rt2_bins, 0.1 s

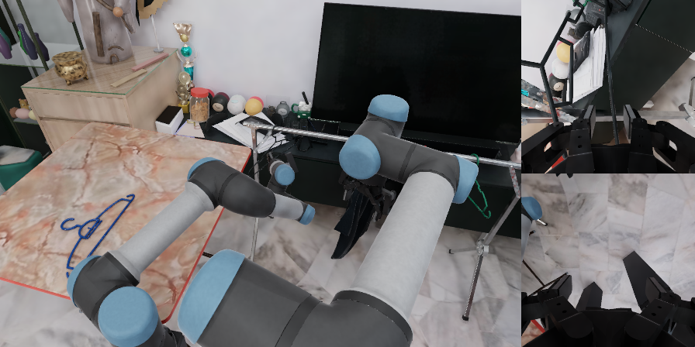R 329 -245 1069, 0 1 -100, -65 -76 -1, 85. L 935 73 690, 82 31 -48, -33 -43 -84, 33. Camera -327 -107 1710, 75 14 -65, 18 -98 0

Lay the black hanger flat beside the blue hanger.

0 128 128 128 128 128 128 0 131 129 126 129 125 128 156
